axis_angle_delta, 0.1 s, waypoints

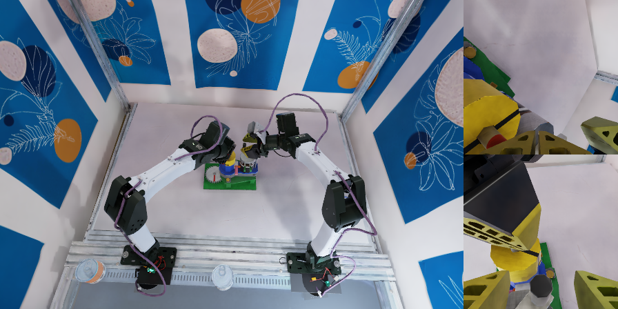R 377 -35 227, 14 89 -43, 99 -15 0, 44. L 369 20 215, 56 -44 -70, 55 -43 71, 0. Camera -165 18 991, 55 0 -84, 4 -100 3

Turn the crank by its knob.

right position: -0.1 0.0 0.0; rotation: 0.49 0.16 0.86 0.6; gripper: 0.6
left position: -0.9 1.0 -2.7; rotation: 0.62 0.79 0.00 5.1
